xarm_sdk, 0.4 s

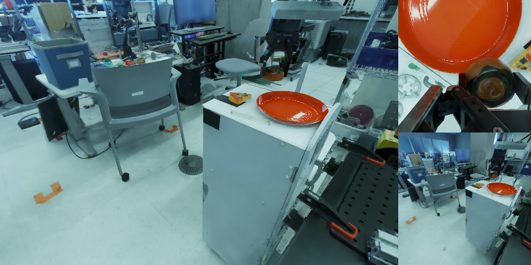R 583 -63 81, 2 0 -100, 68 73 1, 60. Camera 305 466 264, 62 -54 -57, -66 -75 -1
arm.set_servo_cartesian([582.7, -63.4, 81.1, 179.2, 0.7, 137.2])
arm.set_gripper_position(580)

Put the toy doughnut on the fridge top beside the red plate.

arm.set_servo_cartesian([638.2, -86.9, 27.3, 179.9, 0.1, 137.7])
arm.set_gripper_position(197)
